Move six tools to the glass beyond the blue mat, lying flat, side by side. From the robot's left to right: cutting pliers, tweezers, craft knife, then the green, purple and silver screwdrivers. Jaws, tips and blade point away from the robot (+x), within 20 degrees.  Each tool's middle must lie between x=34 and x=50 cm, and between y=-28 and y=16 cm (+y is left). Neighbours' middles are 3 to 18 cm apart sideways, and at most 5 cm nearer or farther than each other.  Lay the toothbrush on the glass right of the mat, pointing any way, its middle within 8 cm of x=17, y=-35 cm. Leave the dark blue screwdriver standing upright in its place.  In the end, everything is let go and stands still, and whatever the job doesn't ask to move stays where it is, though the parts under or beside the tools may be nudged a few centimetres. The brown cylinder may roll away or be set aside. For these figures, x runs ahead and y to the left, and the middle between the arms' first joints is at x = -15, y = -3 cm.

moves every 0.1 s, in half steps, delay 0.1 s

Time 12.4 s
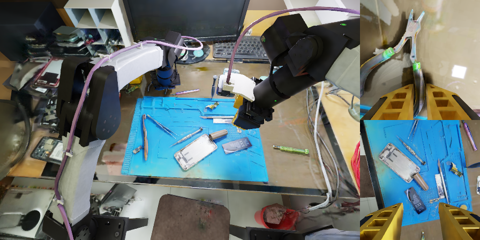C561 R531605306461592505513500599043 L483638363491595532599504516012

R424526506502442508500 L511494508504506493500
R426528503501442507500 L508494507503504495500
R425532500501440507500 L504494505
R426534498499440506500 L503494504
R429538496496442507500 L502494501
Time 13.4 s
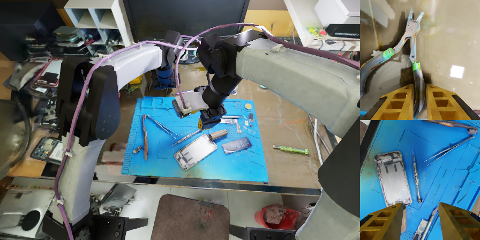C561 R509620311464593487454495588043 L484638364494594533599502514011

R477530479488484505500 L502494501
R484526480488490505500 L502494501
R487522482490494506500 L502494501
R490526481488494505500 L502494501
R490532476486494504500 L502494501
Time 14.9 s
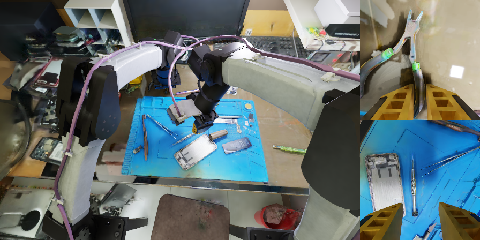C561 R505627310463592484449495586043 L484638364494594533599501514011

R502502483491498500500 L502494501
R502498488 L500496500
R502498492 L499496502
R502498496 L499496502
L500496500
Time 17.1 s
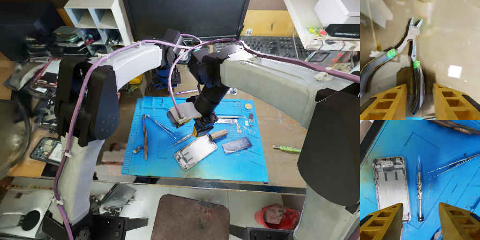C561 R506627308464591479448499585043 L484637365496594533599500514029

L496504500
R485520494500500500483 L497480494
R469542486500498500483 L497456489
R466558486500496500491 L497428485
R474572486 L497406480
R488554498 L500420484
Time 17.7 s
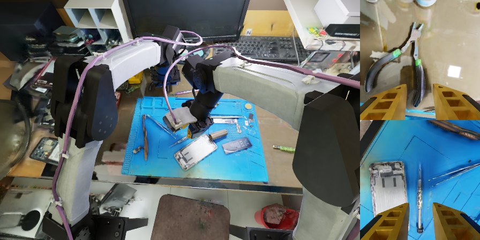C561 R501634305465591477444500583026 L484628365496593535599499514029

R494532503 L496430477
R493514508504506502500 L491444466494500503500
R497510505 L478454456491502504513
R501510503 L469454452493504505513
R502508501 L452460442494508506507
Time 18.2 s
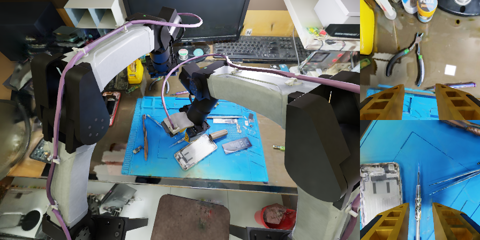C561 R501636306464591478445498583026 L483617362497593537599498513041

R500506500 L439474433496510507500
L445490447496510507500
L447490460504510502500
L450488466509512500500
L445490454509514500500
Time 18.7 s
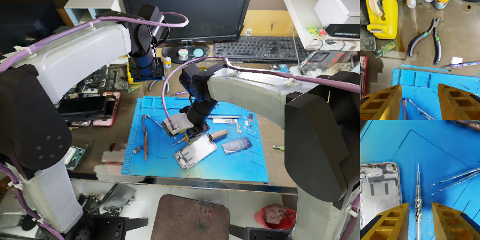C561 R501637306464591479446498584026 L470613348494593536600503509042

L446480457511514497500
L449478461514514496500
L454482459512516495500
L457486458510516494500
L465490463507518495500
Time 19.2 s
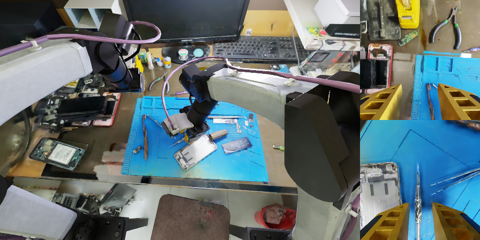C561 R501637306464591479447498584026 L455607335495590543600504504042

L475494471507516495500
L483496477506516494500
L494502485503514495500
L497502489501512494500
L499504493501510494500
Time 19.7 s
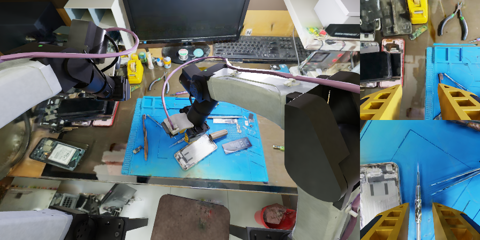C561 R501637306464591479447499584026 L449605330497588547600504500042

L499506490499510493500
L500504491501508494500
L501502494501508494500
L502504492501508494500
L499504493499508493500
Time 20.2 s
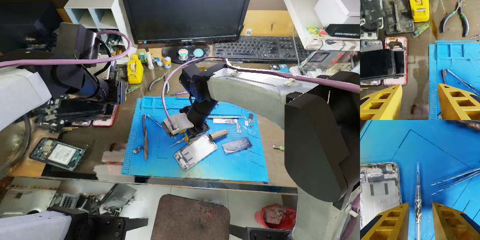C561 R501637306464591479447499584026 L446604327497588548600504498042

L504506497499508493500
L509506500499508493500
L512508502498508495500
L512510502497506494500
L513508505499506493500
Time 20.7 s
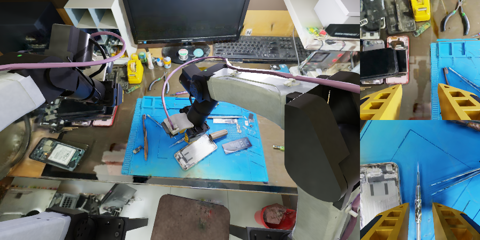C561 R501637306464591479447499584026 L445604326498587549600504497042

L513508505499506493500
L511508504498504495500
L507506504
L504506502
L501506503
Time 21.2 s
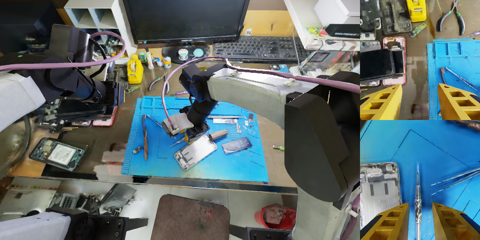C561 R501637306464591479447499584026 L447604326502587549600501495042

L501506503
L499506502
L499506502
L499506502
L499504502
hold
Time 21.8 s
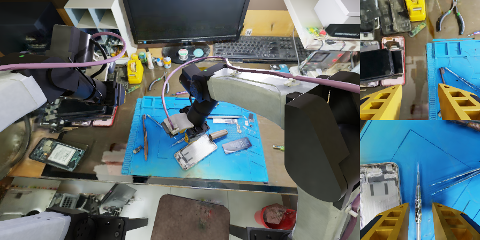C561 R501637306464591479447499584026 L447605327502588548600501495042

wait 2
R500504500
R500510500
R500510500
R499514502
R497518505
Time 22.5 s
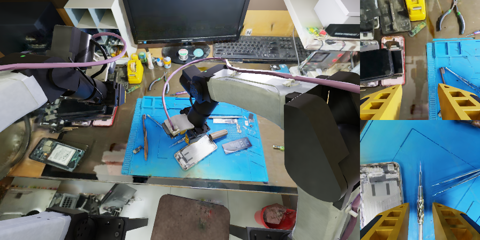C561 R501638305465591478447500584026 L447605327502588548600501495042

R496516507
R495518509
R495520509
R495518509
R495516509
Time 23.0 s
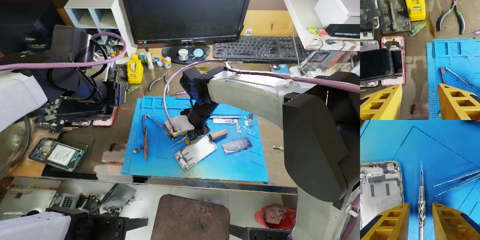C561 R501639305464591478447500584026 L447605327502588548600501495042

R495514509
R496514507
R496514507
R497514505
R498514504
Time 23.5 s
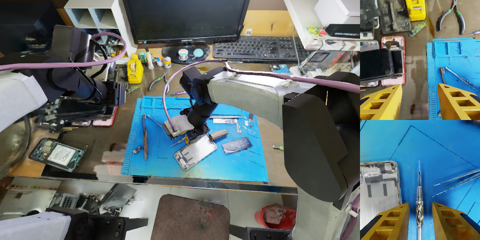C561 R501640306463591480447497584026 L447605327502588548600501495042

R500514500
R501512498
R501508498
R501504498
hold
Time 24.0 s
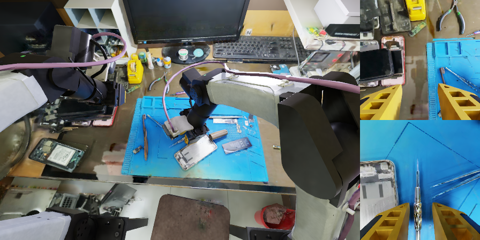C561 R501641306464591479447498584026 L447605327502588548600501495042

hold
R501500498498500499495
R501500498498500499495
R500500500498500499494
R500500500500500500494
R500500500500500500494
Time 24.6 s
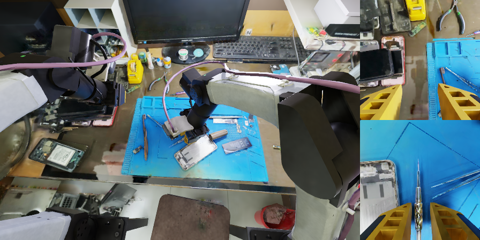C561 R501641305464591479447499584017 L447605327502588548600501495042

R499500502500500500494
R499500502500500500494
R499500502500500500495
R499500502501500498495
R499500502501500498495
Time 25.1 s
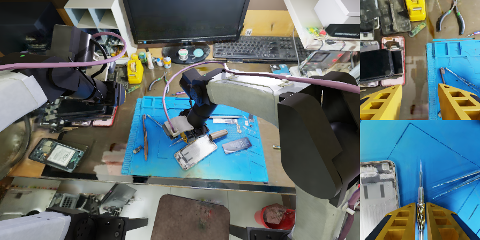C561 R501641305464591478447499585009 L447605327502588548600501495042

R501500503501500498495
R501500503501500498507
hold
hold
hold
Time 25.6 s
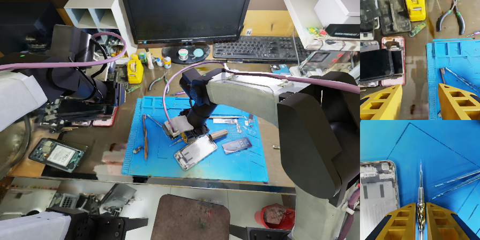C561 R501641306464591478447499585010 L447605327502588548600501495042

hold
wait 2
R502476501
R502450501
R507424499500504500500
R514406496498508504500
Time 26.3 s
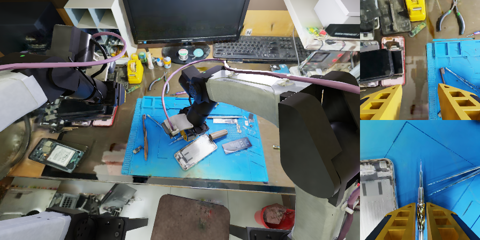C561 R501638307465592480447498584010 L447605327502588548600501495042

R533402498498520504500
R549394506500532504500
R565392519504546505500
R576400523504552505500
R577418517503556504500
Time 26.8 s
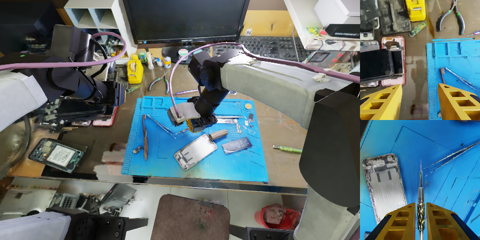C561 R509626312462592487462497593006 L447605327502588548600501495042

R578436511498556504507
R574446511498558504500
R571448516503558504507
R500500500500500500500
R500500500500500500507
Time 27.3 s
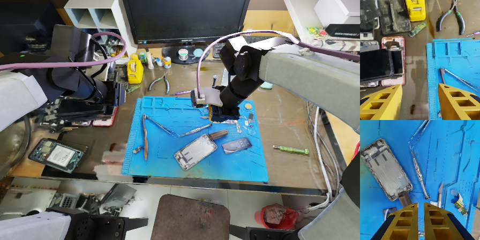C561 R523622315463593497493501600003 L447605327502588548600501495042

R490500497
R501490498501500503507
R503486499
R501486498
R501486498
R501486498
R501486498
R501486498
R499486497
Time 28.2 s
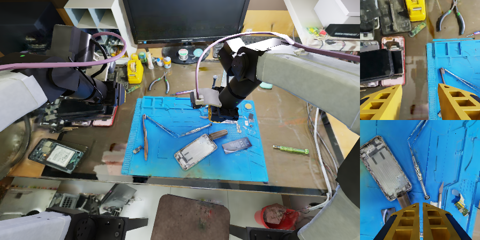C561 R521623315464593495490502599000 L447605327502588548600501495042

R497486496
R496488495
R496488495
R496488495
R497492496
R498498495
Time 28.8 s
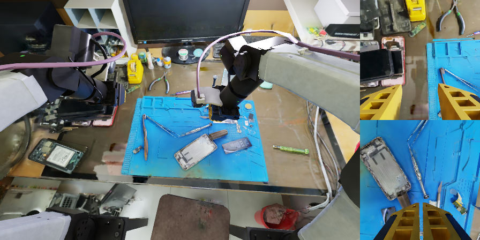C561 R521622315462593496490500599000 L447605327502588548600501495042

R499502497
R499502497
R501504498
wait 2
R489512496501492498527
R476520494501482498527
